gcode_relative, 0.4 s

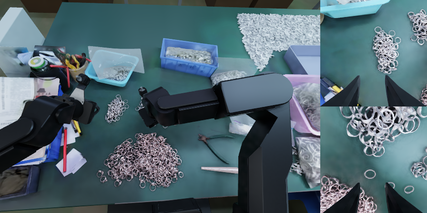R 485 14 39, 1 -1 -100, 43 -90 1, 38. L 525 236 103, 47 -22 -86, -42 -91 0, 37. Base. Camera 264 46 583, 46 -9 -88, -10 -99 6

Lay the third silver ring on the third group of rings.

T1 G91 G1 X-0.8 Y3.3 Z-7.2 A0.2 B0.1 C0.0 S37.9
T2 G91 G1 X-0.7 Y0.6 Z1.7 A-0.1 B-0.3 C0.0 S38.3
